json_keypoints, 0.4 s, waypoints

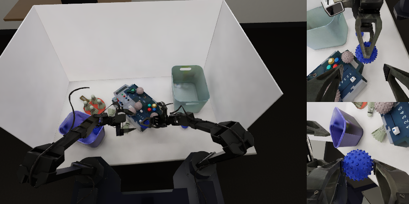R 225 1 211, 15 85 -51, 24 -53 -81, 54. L 223 61 251, 17 -85 -50, -95 0 -31, 70. Camera -186 -22 1054, 55 -3 -83, -6 -100 0
{"right": {"points": [207.5, -101.1, 272.2, 216.6, 20.2, 241.2, 234.3, -18.9, 181.2]}, "left": {"points": [203.2, 162.6, 311.6, 181.0, 60.8, 237.2, 266.0, 61.1, 265.1]}}

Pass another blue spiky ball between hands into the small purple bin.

{"right": {"points": [209.1, -102.0, 272.3, 221.0, 14.8, 235.0, 234.4, -14.3, 189.6]}, "left": {"points": [200.5, 156.4, 304.2, 174.8, 54.4, 231.0, 260.9, 53.8, 256.9]}}
